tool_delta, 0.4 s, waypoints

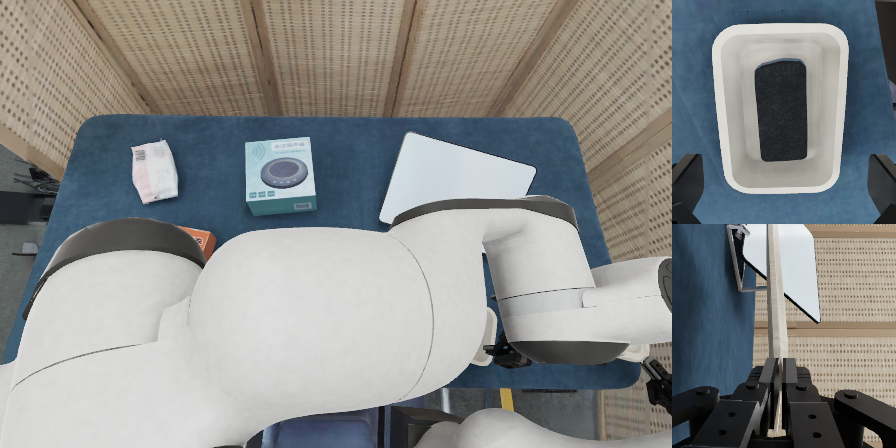R 619 748 8, -51 -2 86, 2 -100 -1, 3. L 285 659 80, -14 99 4, -30 -1 -95, 85. Camera 847, 1 93 38, 100 -1 0

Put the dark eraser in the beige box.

R620494566500498499497 L500500500500500500501
